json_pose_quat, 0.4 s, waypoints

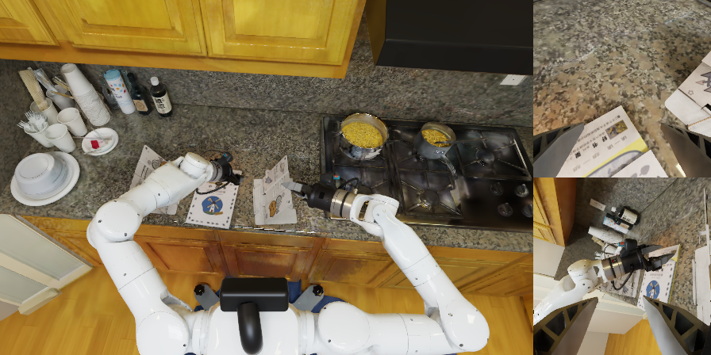R 426 -89 268, 46 84 -29, 19 -41 -89, 44. L 618 104 48, 47 -42 -77, -65 -76 1, 77. Camera -90 -17 1146, 53 -1 -85, 1 -100 1
{"right": {"position": [0.426, -0.089, 0.268], "rotation": [0.541, -0.801, 0.049, -0.252], "gripper": 0.044}, "left": {"position": [0.618, 0.104, 0.048], "rotation": [0.123, 0.885, -0.323, 0.313], "gripper": 0.077}}

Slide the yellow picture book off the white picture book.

{"right": {"position": [0.426, -0.089, 0.269], "rotation": [0.541, -0.801, 0.048, -0.253], "gripper": 0.045}, "left": {"position": [0.659, 0.115, 0.042], "rotation": [0.111, 0.892, -0.308, 0.311], "gripper": 0.078}}
